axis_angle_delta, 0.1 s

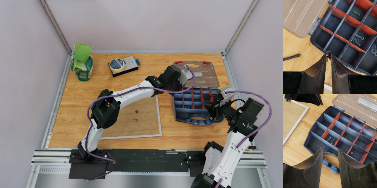R 208 -291 225, 79 47 -40, 51 -86 1, 30. L 344 -167 148, 40 -66 -64, -88 -47 -6, 8. Camera -155 14 969, 49 2 -87, 1 -100 -2

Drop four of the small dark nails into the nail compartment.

right position: 0.0 0.0 0.0; rotation: 0.19 0.88 -0.43 0.2; gripper: 3.0
left position: 2.8 -4.9 1.5; rotation: -0.85 -0.26 0.47 14.2; gripper: 0.3
